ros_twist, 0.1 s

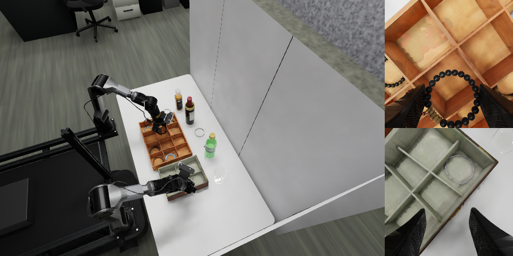R 335 -255 136, 31 25 -92, 66 -75 2, 50. L 317 122 103, 10 -10 -99, -60 -80 2, 62. Camera 246 -579 1133, 20 52 -83, 93 -36 0

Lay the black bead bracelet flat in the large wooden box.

right_twist: {linear: {x: -0.097, y: -0.091, z: 0.055}, angular: {x: 0.10, y: -0.13, z: -0.37}}
right_gripper: {position: 0.050}
left_twist: {linear: {x: -0.005, y: 0.002, z: 0.000}, angular: {x: 0.00, y: 0.00, z: 0.00}}
left_gripper: {position: 0.057}
